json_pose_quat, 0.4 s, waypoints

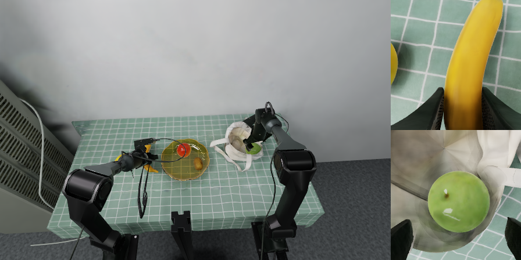R 381 -319 116, 4 -9 -99, 46 -88 10, 87. L 360 234 58, 47 13 -87, 17 -98 -6, 30. Camera -127 5 889, 62 -3 -78, -6 -100 0
{"right": {"position": [0.381, -0.319, 0.116], "rotation": [0.050, 0.970, 0.238, 0.007], "gripper": 0.087}, "left": {"position": [0.360, 0.234, 0.058], "rotation": [0.049, -0.965, -0.075, -0.248], "gripper": 0.030}}

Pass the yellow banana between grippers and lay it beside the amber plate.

{"right": {"position": [0.389, -0.323, 0.067], "rotation": [0.064, 0.964, 0.257, -0.010]}, "left": {"position": [0.361, 0.235, 0.027], "rotation": [0.048, -0.963, -0.076, -0.252], "gripper": 0.019}}
